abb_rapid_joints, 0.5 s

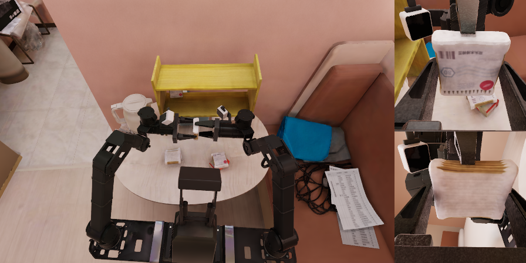R joints 23 116 -57 -61 67 80, 354 -13 246, 2 100 0, 12 0 -99, 73. L joints -22 117 -59 -61 -68 7, 356 1 246, 0 -100 -3, -99 0 -13, 63. Camera -182 -47 1010, 57 4 -82, 4 -100 -2
T_ROB_R: MoveAbsJ [23.0,115.6,-56.9,-60.7,66.8,80.1], vmax, fine, tool0;
T_ROB_R: g_MoveTo 73.3;
T_ROB_L: MoveAbsJ [-21.8,117.3,-59.3,-61.0,-67.6,7.4], vmax, fine, tool0;
T_ROB_L: g_MoveTo 62.6;

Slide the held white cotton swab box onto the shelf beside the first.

T_ROB_R: g_MoveTo 94.0;
T_ROB_L: MoveAbsJ [-21.8,117.3,-59.2,-61.0,-67.0,7.4], vmax, fine, tool0;
T_ROB_L: g_MoveTo 21.4;
